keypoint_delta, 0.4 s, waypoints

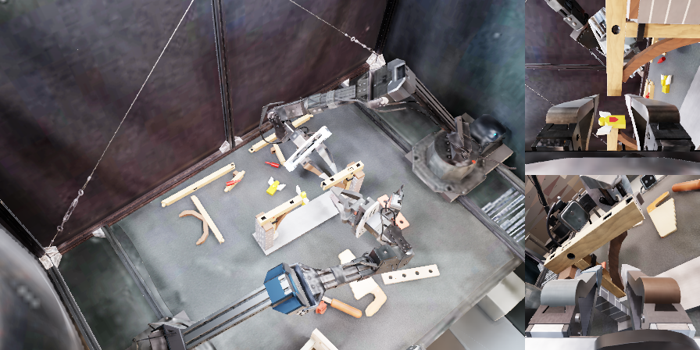R 183 1097 664, 67 27 -69, -67 61 -41, 18. L 183 1063 586, -65 1 76, 2 100 1, 31. Camera 1215, 0 86 52, 100 0 0

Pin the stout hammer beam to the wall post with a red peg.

R499500502496503497502497500 L501505498500501500501492499
